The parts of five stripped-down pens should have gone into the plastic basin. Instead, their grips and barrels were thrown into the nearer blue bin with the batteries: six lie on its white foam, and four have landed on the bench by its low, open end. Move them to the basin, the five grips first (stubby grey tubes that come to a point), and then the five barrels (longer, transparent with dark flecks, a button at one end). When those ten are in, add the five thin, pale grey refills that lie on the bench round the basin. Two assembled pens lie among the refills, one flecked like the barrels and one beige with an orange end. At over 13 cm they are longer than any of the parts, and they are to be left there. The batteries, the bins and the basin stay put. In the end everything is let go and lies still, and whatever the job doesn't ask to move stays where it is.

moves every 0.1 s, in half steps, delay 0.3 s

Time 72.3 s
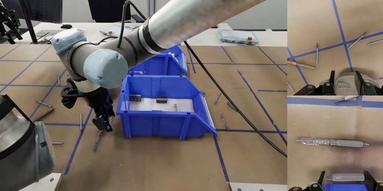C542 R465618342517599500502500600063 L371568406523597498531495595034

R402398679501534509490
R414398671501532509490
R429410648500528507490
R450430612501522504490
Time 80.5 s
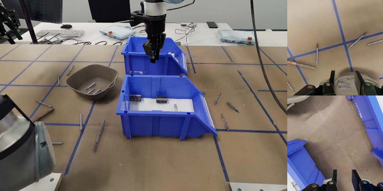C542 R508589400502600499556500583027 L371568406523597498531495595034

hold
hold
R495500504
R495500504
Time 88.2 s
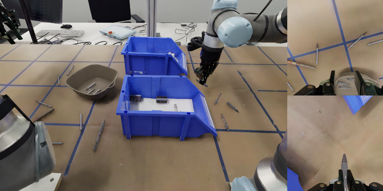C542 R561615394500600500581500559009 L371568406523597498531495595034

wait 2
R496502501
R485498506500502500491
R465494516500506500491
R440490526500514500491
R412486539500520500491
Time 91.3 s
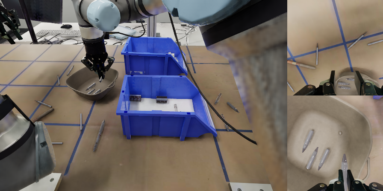C542 R450604392500600500600500492009 L371568406523597498531495595034

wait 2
R498506501500504500491
R487520502500514500491
R470540502500526500491
R451562503500542500491
R435582502500554500491
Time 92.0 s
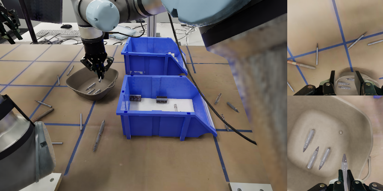C542 R450604392500600500600500491009 L371568406523597498531495595034

R427594501500562500491
R427598498500562500491
R434590498502558499491
R449572497502546499491
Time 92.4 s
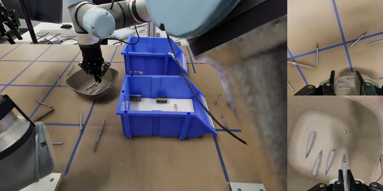C542 R445610392500600499597500476009 L371568406523597498531495595034

R466550497502530499491
R479530498500518500491
R490516500500508500491
R496508501
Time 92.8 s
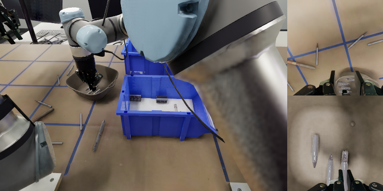C542 R437621392500600500589500454009 L371568406523597498531495595034

R498504501
R498502501
hold
hold
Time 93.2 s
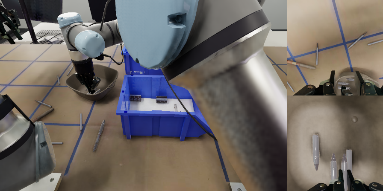C542 R435624391500600500586499449009 L371568406523597498531495595034

hold
R500498500500500500518
R500496500500500500518
R500496500500500500518
R500498500500500500518
R500498500500500500512
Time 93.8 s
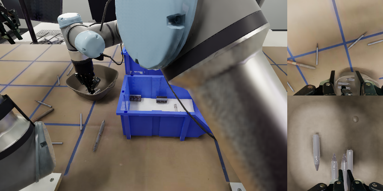C542 R435624392500600500586500449009 L371568406523597498531495595034

hold
hold
hold
hold
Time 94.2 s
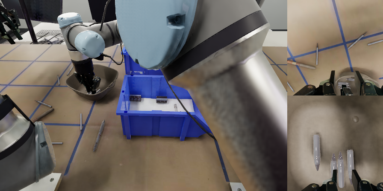C542 R435624392500600500586500449027 L371568406523597498531495595034

R512478503500498500500
R544426513500492500500
R592350522500480500500
R652272526500470500500
R636300521500474500500
R675256507500466500500
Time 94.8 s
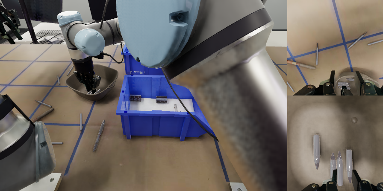C542 R436620392500600500587500450027 L371568406523597498531495595034

R635318499500474500500
R671282480500468500500
R634336480500476500500
R666308459500470500500
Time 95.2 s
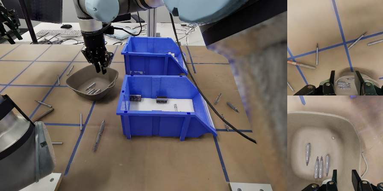C542 R453595395500600500592500461027 L371568406523597498531495595034

R682300441500466500500
R647340448500472500500
R643350439500472500500
R612386446500478500500
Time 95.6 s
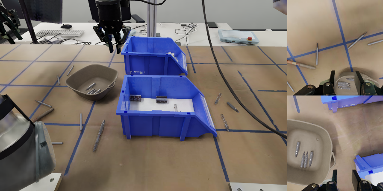C542 R471572392500600500596500472027 L371568406523597498531495595034

R580422460500486500500
R550452474500492500500
R529476486
R515490494
